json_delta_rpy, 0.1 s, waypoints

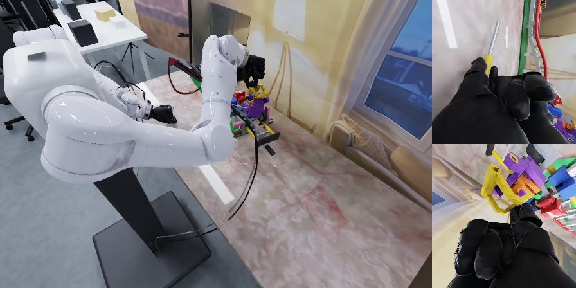R 596 -37 305, 4 11 -99, -97 24 -2, 9, tips -8 -140 175, -8 -163 177, -18 -134 104, -4 -136 98, 14 -135 95. L 338 276 32, 28 35 -89, 81 -58 2, 14, tips 16 142 191, 14 167 179, 1 131 108, 14 131 99, 30 132 94. Camera 39 -550 773, 39 54 -75, 81 -59 0

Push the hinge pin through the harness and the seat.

{"right": {"position": {"x": 0.7, "y": 0.3, "z": -0.2}, "rotation": {"roll": 0.4, "pitch": 0.1, "yaw": -0.8}, "grip": 0.00, "thumb": {"thumb_x": -0.2, "thumb_y": 0.0, "thumb_z": 0.0}, "index": {"index_x": -0.1, "index_y": -0.2, "index_z": 0.2}, "little": {"little_x": 0.1, "little_y": 0.0, "little_z": 0.1}}, "left": {"position": {"x": 7.4, "y": 30.1, "z": -0.5}, "rotation": {"roll": 0.7, "pitch": 0.1, "yaw": -12.3}, "grip": 0.00, "thumb": {"thumb_x": -0.1, "thumb_y": -0.1, "thumb_z": 0.1}, "index": {"index_x": -0.1, "index_y": 0.2, "index_z": 0.1}}}
